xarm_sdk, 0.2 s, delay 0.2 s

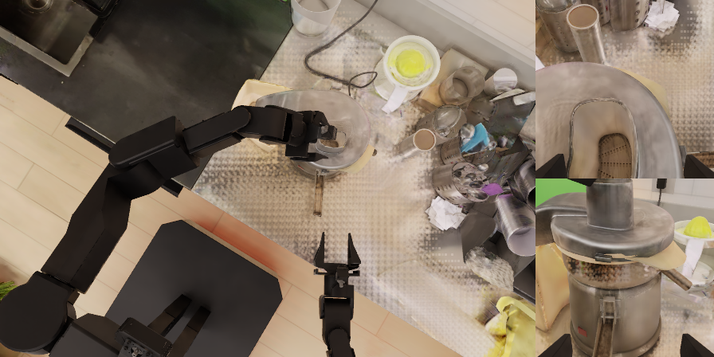R 431 -237 271, 87 48 -14, 48 -88 0, 59. L 604 -96 329, 29 -70 -66, -93 -37 -1, 65. Camera 386 -72 1392, 7 4 -100, 52 -86 0
right.set_servo_cartesian([431.1, -236.8, 270.8, 178.6, -82.1, 30.2])
right.set_gripper_position(501)
left.set_servo_cartesian([603.9, -95.6, 329.2, -179.3, -48.8, -68.5])
left.set_gripper_position(552)

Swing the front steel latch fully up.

right.set_servo_cartesian([431.2, -236.8, 270.8, 178.5, -82.2, 30.4])
right.set_gripper_position(506)
left.set_servo_cartesian([589.4, -41.5, 401.8, -178.9, -49.5, -67.6])
left.set_gripper_position(561)
